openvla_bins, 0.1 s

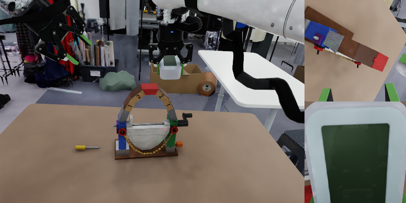R 61 -100 736, 2 85 53, 100 -1 -2, 74. L -195 -136 586, 48 46 75, 52 -84 19, 60. Camera 593, 6 -87 -49

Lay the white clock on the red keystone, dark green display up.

121 128 119 127 123 127 99 128 128 128 128 128 128 175
